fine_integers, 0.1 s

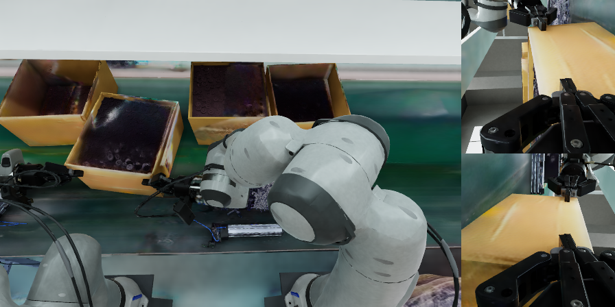R 344 236 133, 21 96 -17, 5 16 99, 0. L 374 459 139, 11 -99 -11, -1 11 -99, 0. Camera -8 -11 942, 50 -4 -87, -2 -100 3
34401,23592,13344,2607,22937,19351,0,37420,45870,13852,-1289,22823,-20454,26

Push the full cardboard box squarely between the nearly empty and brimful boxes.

36150,23270,14387,2837,22681,19278,32,38307,45687,14516,-1328,22774,-20475,1
